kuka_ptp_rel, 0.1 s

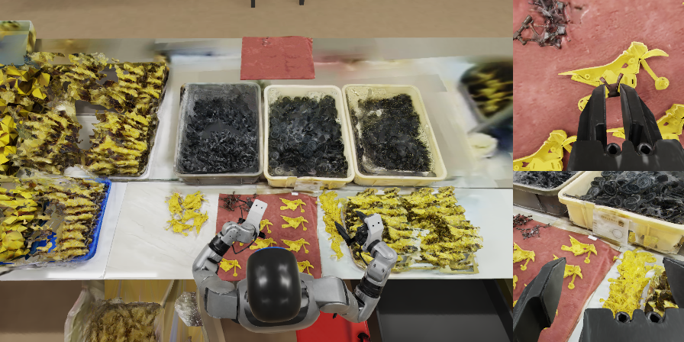R joints 9 -27 -51 -29 18 53 67, 242 -272 191, 87 40 -30, 39 -92 -8, 84. L joints -38 29 -37 -6 -92 66 58, 296 31 41, 47 -23 -85, -44 -90 0, 12. Camera -102 47 1148, 50 -3 -87, -7 -100 -1

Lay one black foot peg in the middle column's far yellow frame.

L: PTP_REL {A1 -0.28, A2 -0.27, A3 -0.40, A4 0.83, A5 1.08, A6 -0.36, A7 -1.11}
L: GRIP(5.7)
